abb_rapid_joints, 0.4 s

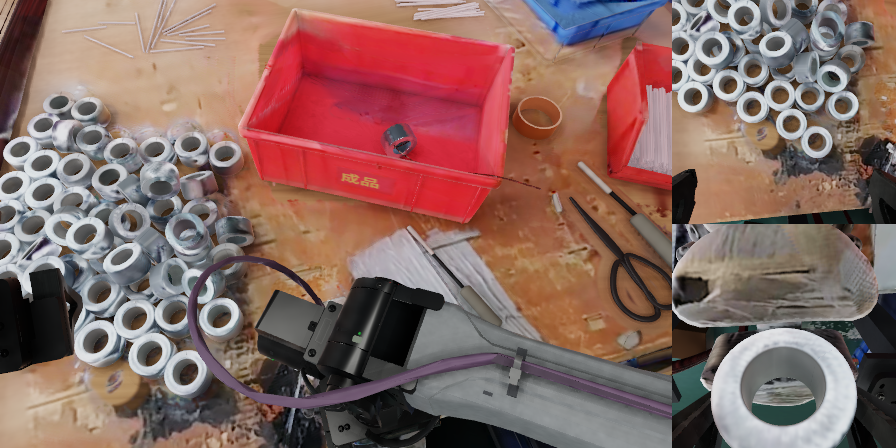R joints 55 96 78 -79 -8 51, 136 -16 149, -18 -2 -98, 6 -100 1, 61. L joints 12 74 91 -80 6 11, 273 289 311, 46 -1 -89, -1 -100 1, 90. Camera 100 37 702, 46 -9 -88, -20 -98 0
T_ROB_R: MoveAbsJ [55.1,96.1,78.3,-79.3,-7.6,51.3], vmax, fine, tool0;
T_ROB_R: g_MoveTo 60.6;
T_ROB_L: MoveAbsJ [11.8,74.4,91.1,-79.9,5.9,10.8], vmax, fine, tool0;
T_ROB_L: g_MoveTo 89.6;

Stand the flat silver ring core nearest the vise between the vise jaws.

T_ROB_R: MoveAbsJ [54.2,97.7,76.8,-78.7,-11.1,50.1], vmax, fine, tool0;
T_ROB_R: g_MoveTo 19.6;
